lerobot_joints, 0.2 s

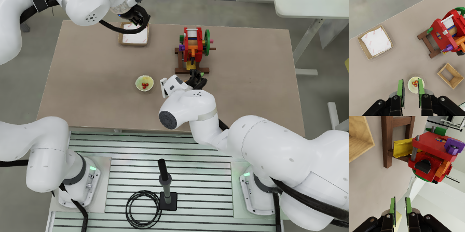R joints 2 -27 58 -148 -50 129 9, 360 -115 153, 78 -36 -51, 58 15 80, 19. L joints -86 -31 43 -120 30 118 -27, 470 128 332, 33 -20 -92, -41 -91 5, 28. Camera -204 -17 1076, 38 0 -92, 4 -100 1
{"right_j1.pos": 2.3, "right_j2.pos": -27.0, "right_j3.pos": 58.4, "right_j4.pos": -148.0, "right_j5.pos": -50.2, "right_j6.pos": 129.3, "right_j7.pos": 9.0, "right_grip.pos": 22, "left_j1.pos": -86.3, "left_j2.pos": -31.3, "left_j3.pos": 43.5, "left_j4.pos": -119.8, "left_j5.pos": 30.0, "left_j6.pos": 117.9, "left_j7.pos": -27.3, "left_grip.pos": 32}

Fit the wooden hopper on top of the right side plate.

{"right_j1.pos": 4.3, "right_j2.pos": -22.3, "right_j3.pos": 59.1, "right_j4.pos": -145.0, "right_j5.pos": -45.2, "right_j6.pos": 125.8, "right_j7.pos": 4.1, "right_grip.pos": 21, "left_j1.pos": -86.3, "left_j2.pos": -31.3, "left_j3.pos": 43.5, "left_j4.pos": -119.8, "left_j5.pos": 30.0, "left_j6.pos": 117.9, "left_j7.pos": -27.3, "left_grip.pos": 31}
